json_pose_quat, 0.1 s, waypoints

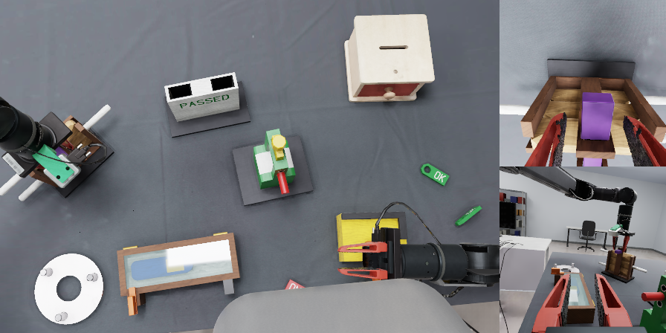R 197 -94 210, 12 98 14, 98 -14 11, 27. L 447 389 151, 1 -1 -100, -64 77 -1, 42. Camera 211 64 921, 22 -3 -98, -12 -99 0
{"right": {"position": [0.197, -0.094, 0.210], "rotation": [0.466, -0.467, -0.463, -0.592], "gripper": 0.027}, "left": {"position": [0.447, 0.389, 0.151], "rotation": [0.002, -0.337, 0.941, -0.004], "gripper": 0.042}}

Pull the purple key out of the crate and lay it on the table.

{"right": {"rotation": [0.466, -0.473, -0.462, -0.588]}, "left": {"position": [0.445, 0.389, 0.138], "rotation": [0.001, -0.337, 0.941, 0.002]}}
